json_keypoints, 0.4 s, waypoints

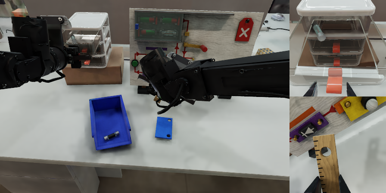R 414 -8 119, 77 2 -63, -26 -90 -35, 22. L 451 277 210, 93 2 -37, 3 -100 0, 34. Camera -30 33 483, 74 3 -67, 5 -100 1
{"right": {"points": [320.8, -10.4, 194.9, 419.2, 10.4, 126.2, 408.2, -27.0, 111.7]}, "left": {"points": [339.3, 274.2, 254.0, 451.6, 250.3, 210.1, 450.2, 303.9, 210.0]}}

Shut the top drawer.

{"right": {"points": [311.5, 42.3, 204.4, 393.6, 72.2, 120.7, 389.4, 42.5, 111.8]}, "left": {"points": [396.2, 275.4, 257.9, 509.5, 250.4, 216.8, 508.4, 304.5, 216.7]}}
